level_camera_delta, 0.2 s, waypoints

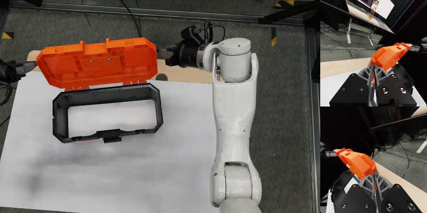R 0 802 420, -78 50 38, 62 47 63, 0. L -378 802 378, 67 51 53, 74 -50 -45, 0. Camera 1053, 0 96 29, 100 0 0

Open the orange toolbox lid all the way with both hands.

R490496496500498503500 L512497499500502497500
